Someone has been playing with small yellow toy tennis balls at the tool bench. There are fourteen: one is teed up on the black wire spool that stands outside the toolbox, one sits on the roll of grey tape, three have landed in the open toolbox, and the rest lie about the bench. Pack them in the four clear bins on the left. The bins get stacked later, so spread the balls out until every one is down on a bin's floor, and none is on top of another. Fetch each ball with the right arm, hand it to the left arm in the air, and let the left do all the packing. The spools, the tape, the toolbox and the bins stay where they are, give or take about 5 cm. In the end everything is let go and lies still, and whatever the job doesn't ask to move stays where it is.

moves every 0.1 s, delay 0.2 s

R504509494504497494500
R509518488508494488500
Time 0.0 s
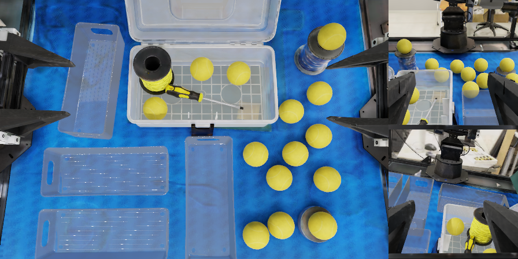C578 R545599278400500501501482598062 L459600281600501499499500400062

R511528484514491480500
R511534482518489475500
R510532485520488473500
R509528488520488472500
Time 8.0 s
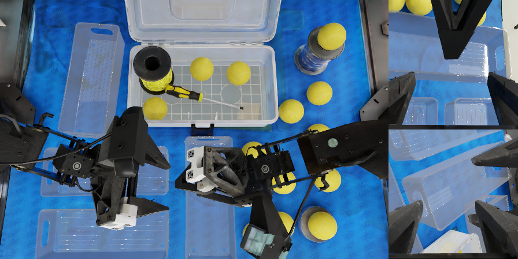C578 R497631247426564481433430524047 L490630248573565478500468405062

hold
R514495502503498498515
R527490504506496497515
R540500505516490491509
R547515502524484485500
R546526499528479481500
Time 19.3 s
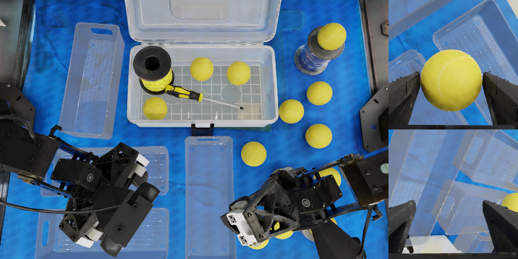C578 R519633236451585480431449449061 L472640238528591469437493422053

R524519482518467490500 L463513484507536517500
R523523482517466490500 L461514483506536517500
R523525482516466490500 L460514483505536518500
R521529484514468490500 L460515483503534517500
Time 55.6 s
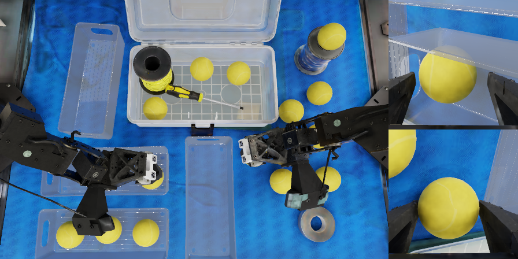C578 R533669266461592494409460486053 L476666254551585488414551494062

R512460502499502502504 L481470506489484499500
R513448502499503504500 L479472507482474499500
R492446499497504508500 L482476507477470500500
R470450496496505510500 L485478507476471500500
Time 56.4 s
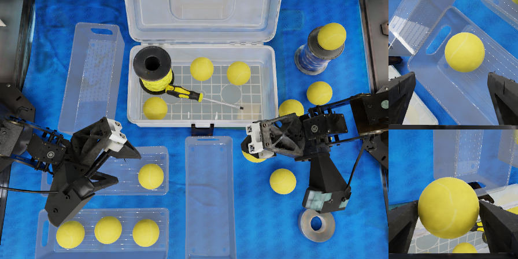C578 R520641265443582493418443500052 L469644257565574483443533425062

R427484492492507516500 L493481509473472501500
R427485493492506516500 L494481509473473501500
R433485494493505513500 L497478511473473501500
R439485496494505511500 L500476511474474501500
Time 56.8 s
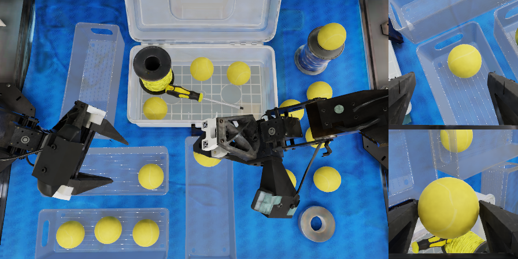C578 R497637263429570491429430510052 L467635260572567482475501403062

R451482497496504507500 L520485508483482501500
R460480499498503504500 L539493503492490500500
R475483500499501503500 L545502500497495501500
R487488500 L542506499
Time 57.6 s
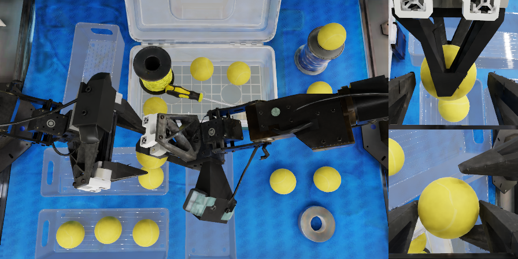C578 R481633263425565492434426516052 L482630262575564485498480402062

R496495499 L503503500
R497497500 L503502500
R499498500 L502502500
R499498500
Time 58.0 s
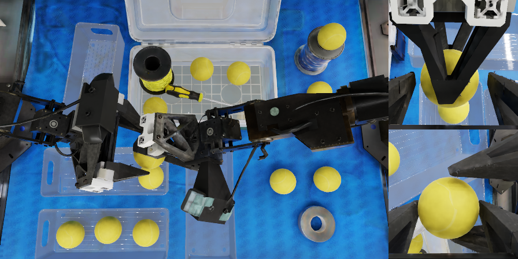C578 R479631263424564492435425516052 L483630262575565485497480402062

hold
hold
hold
hold
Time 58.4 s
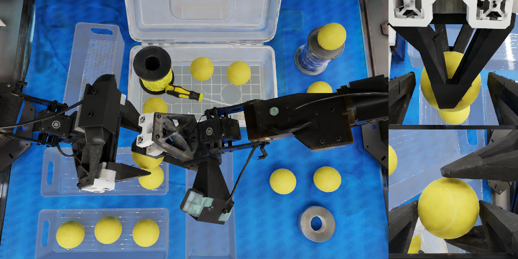C578 R479631262423564492436425516052 L483630262575565485497480402062

L500500501500499500485
L500500501500499499485
L500500501500500500492
L500500500500500500494
L500500500500500500494
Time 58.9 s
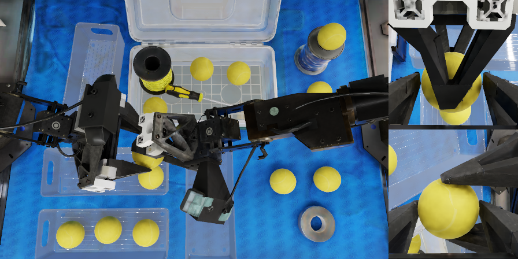C578 R479631263424564492436425516052 L483630262575565485497481402053

L500500500499499500495
L500500500500500500505
R501500500500501500514 L500500500
R501499499500500500510 L499500500
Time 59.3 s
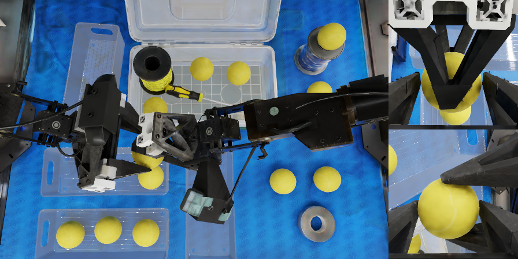C578 R479631263424564492436425516053 L483630262575565485497481402053

R504497500500500500507 L487503498502503502500
R508494500 L475506496505507505500
R513492504501499499500 L466508494512515512500
R518493507502499498500 L463508491517522517500
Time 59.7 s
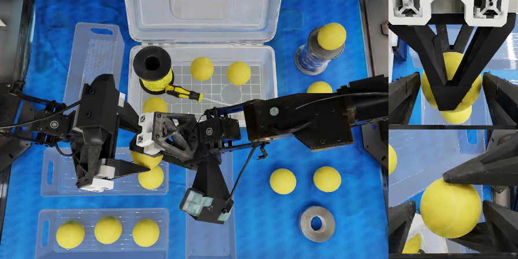C578 R480630263423563492436425516062 L479631262572568485493486401053

R517502516504498495500 L465508490518526520500
R514507524505497494500 L470505491518528520500
R511514529507495491500 L473506492516529521500
R509518530507493490500 L474509493515529522500
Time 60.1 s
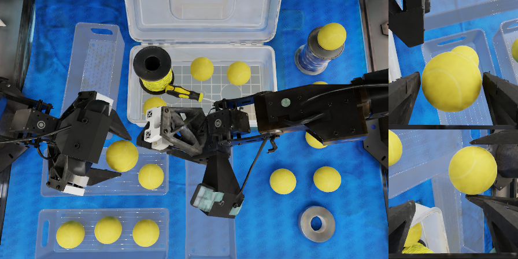C578 R483630267426567492432427510062 L469633260553583483467502406053

R507521528507491489500 L475511494513530523500
R504522526506491489500 L476511494512531523500
R503522525506490488500 L477513494510531523500
R502522524505490488500 L477514494508531524500
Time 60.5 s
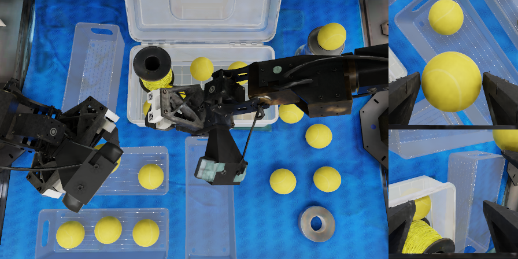C578 R486638279437578492423437493062 L459637259519597486430504429053

R502522523504490489500 L478515495506532524500
R501521522503490490500 L478515496504532525500
R500520519502492492500 L477516497501531526500
R500519517502493493500 L477518497499530527500
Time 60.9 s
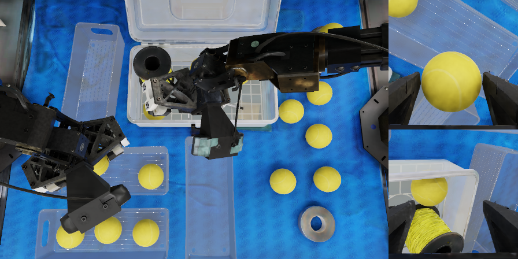C578 R486645287449585490417448479062 L453643259487599493409485461053

R500517513501495495500 L478519497497528525500
R499516511501495495500 L478519497496526524500
R499514507500496496500 L479518497496521520500
R498513504500497497500 L481516498496516517500
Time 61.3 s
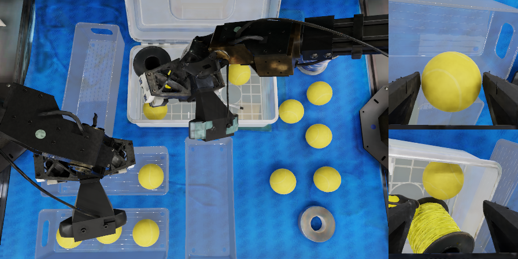C578 R485651292454588488416452473062 L447650259461592499408461491053

R499508501 L487509498498510511500
R501503500 L490503498499504507500
L494498498499502503500
L495497498
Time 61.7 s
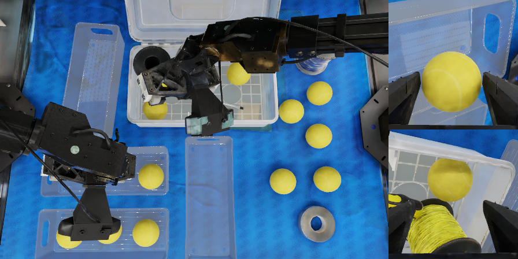C578 R485654293456589487416454471062 L443655259449586503414449503053

L495497498
L495497498
L496498498
L497498498
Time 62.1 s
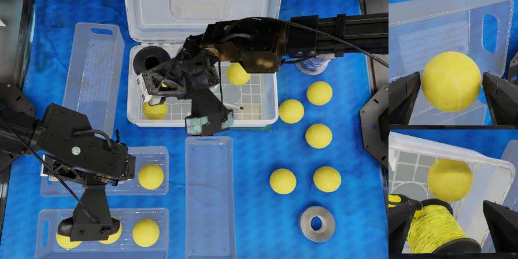C578 R485654293456589487416455471062 L443654259448586502415448504053

L498499499
hold
hold
hold
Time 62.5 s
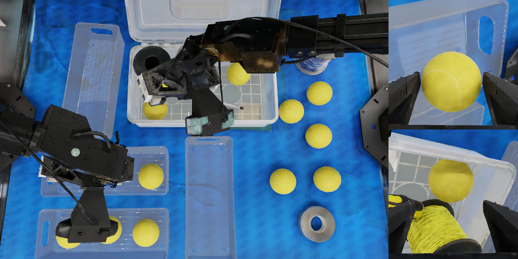C578 R485654293457589487416455471062 L442654258448585502415448505053

hold
R493512500 L490510501
R486525499 L480520501
R483534497 L478527501
R484535495 L480529500
R487527494 L487525499
R490520493 L492521498
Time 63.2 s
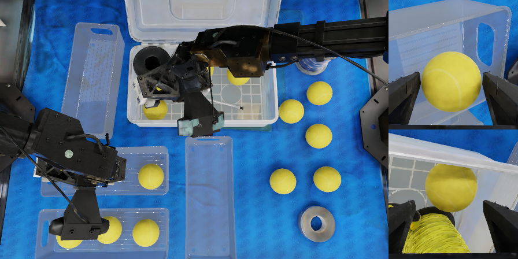C578 R480664294457589488415455472062 L436662258449586502414449505053

R494511493 L496514499
R497506493 L497508500
R499502494 L497505502
R499502494 L497504502
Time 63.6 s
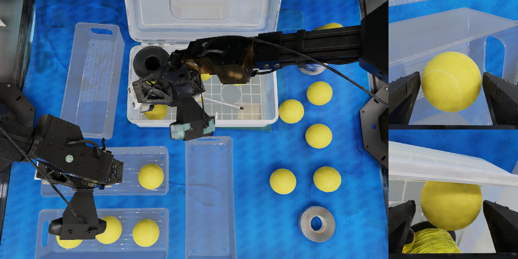C578 R478667294456589488415455472062 L435666257449586502414449505053

R499502494 L497503502
R499502494 L497503502
R500502496 L498503502
R500502497 L499502501
hold
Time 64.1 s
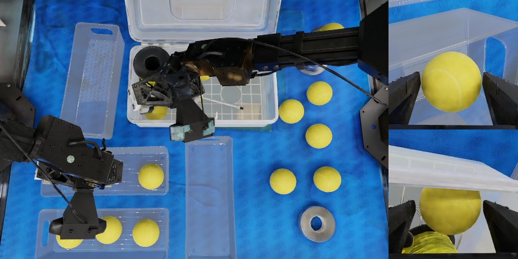C578 R478668293457589487416455471062 L434667258448585502415448505053

hold
hold
hold
R500500500500500500485 L500500500500499500514
R501500500500500500485 L501499500500499500510
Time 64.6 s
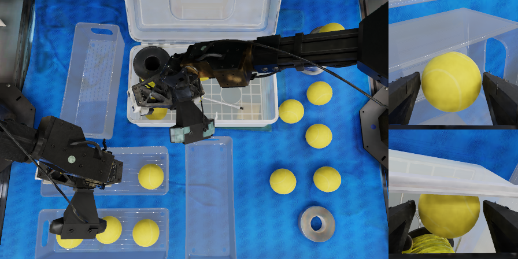C578 R478668292457589487416455471059 L434667258448585502415448505054

R501499500500500500491 L500499500500500500507
R501499501500500500495
R503494501500500500495 L508486499500497498500
R505490501500500500495 L516474499501494495500
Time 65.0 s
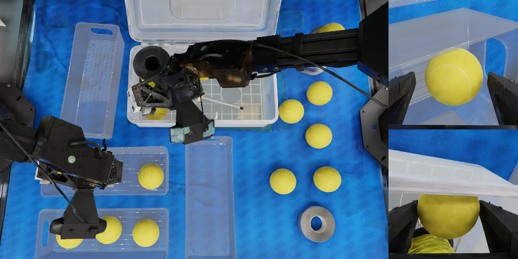C578 R478668292456589487416455471052 L434666258447585503415447505062

R508483503500501500505 L527462500501485484500
R510475504 L533456502501477476500
R514468506500503502500 L533458506500472471500
R516463508500505503500 L531461508500471470500
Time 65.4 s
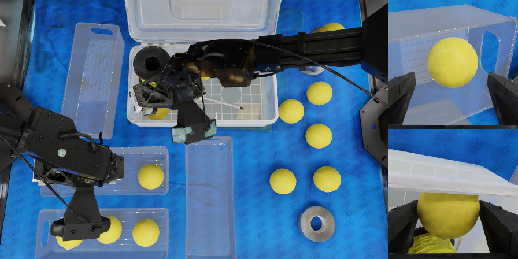C578 R479665292457589487416455470052 L440657258459591497409459490062

R517462509501508507500 L527467511499470471500
R517460511502511510500 L524470513497470472500
R516461510502513513500 L522474516496469473500
R516462508502513514500 L522475517495469474500
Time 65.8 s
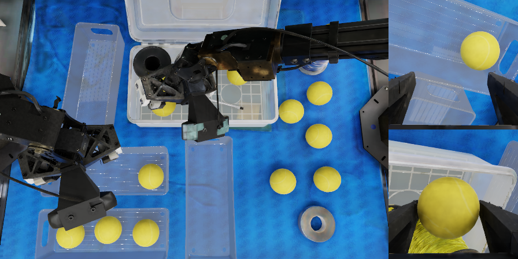C578 R484654293451586491417450476052 L449645261495599488411490456062

R515465504501512515500 L520478520494469475500
R514465500500512515500 L520479522493469475500
R508469491500509514500 L520480524492468475500
R502472486500507514500 L520481526491468474500
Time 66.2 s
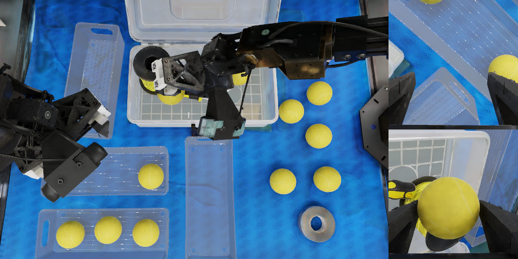C578 R489641295436576501424436489052 L455637267529595486434509425062

R492482484500504512500 L520483529490469474500
R486490486500502509500 L520483532490469474500
R483492491500501506500 L522486535490470475500
R482493497500501503500 L525487537491471476500
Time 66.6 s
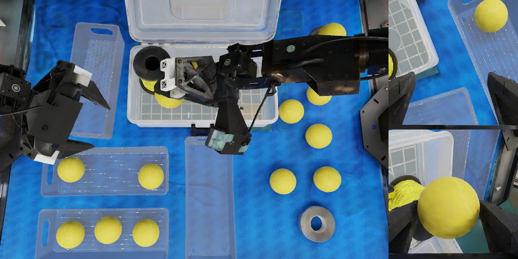C578 R487634289425566505434425494052 L461632277560580493473512405062

R482491500 L537493528494481484500
R484492501 L548497517498491491500
R489495501 L549499508500497496500
R495498501 L546497504500499496500
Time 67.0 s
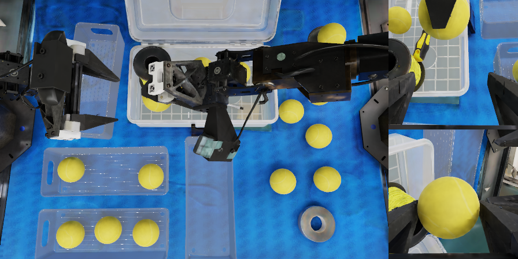C578 R481631288424564506435424494052 L473632287574567505501506400062

R498500501 L531494502500500496500
R498500501 L518493501500500497500
R498500501 L510491501500500497500
R498500501 L508491501501500497500
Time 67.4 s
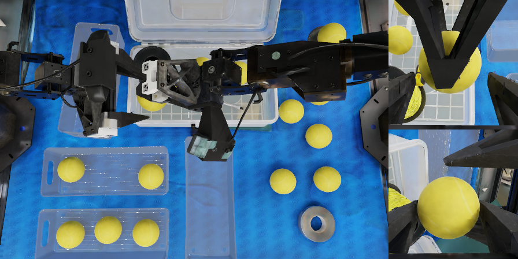C578 R480631288424564506435424494052 L481633287574567505501506400062

R498500501 L508491502501500497500
L508491501500500497500
L506494501
R499498501 L504496501
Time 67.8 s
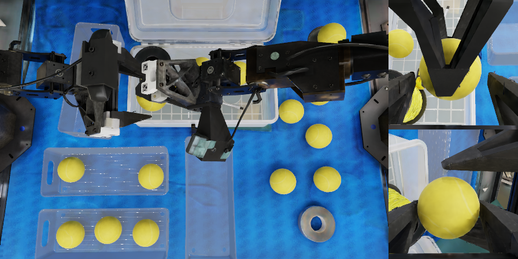C578 R480631288424564506435424494052 L482631287575566505501507400062

L502498501
hold
hold
hold
